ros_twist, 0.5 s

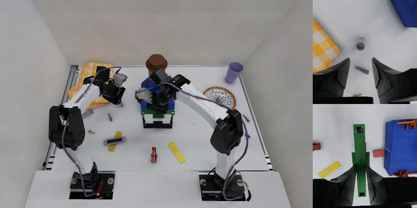R 296 1 169, 2 50 -87, 100 0 2, 20. L 414 230 91, 42 -28 -86, -56 -83 0, 49. Camera -139 -17 935, 53 2 -85, 1 -100 -2

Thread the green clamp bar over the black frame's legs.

right_twist: {linear: {x: 0.005, y: -0.003, z: -0.016}, angular: {x: 0.00, y: 0.00, z: 0.00}}
right_gripper: {position: 0.000}
left_twist: {linear: {x: 0.000, y: 0.000, z: 0.000}, angular: {x: 0.00, y: 0.00, z: 0.00}}
left_gripper: {position: 0.048}
